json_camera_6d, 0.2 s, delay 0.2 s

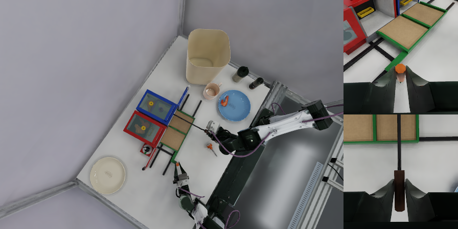R 204 99 879, -67 -24 71, 47 -87 15, 18. L 32 277 888, -23 -92 32, 97 -23 4, 16. Camera 986, 0 -18 -98
{"right": {"position": [0.204, 0.099, 0.879], "rotation": [-0.576, -0.435, -0.692, 0.474, -0.868, 0.151], "gripper": 0.018}, "left": {"position": [0.032, 0.277, 0.888], "rotation": [-0.033, -0.317, -0.948, 0.972, -0.231, 0.043], "gripper": 0.016}}

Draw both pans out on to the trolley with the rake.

{"right": {"position": [0.199, 0.103, 0.882], "rotation": [-0.588, -0.434, -0.683, 0.464, -0.872, 0.155], "gripper": 0.000}, "left": {"position": [0.032, 0.278, 0.892], "rotation": [-0.045, -0.331, -0.943, 0.971, -0.236, 0.037], "gripper": 0.009}}
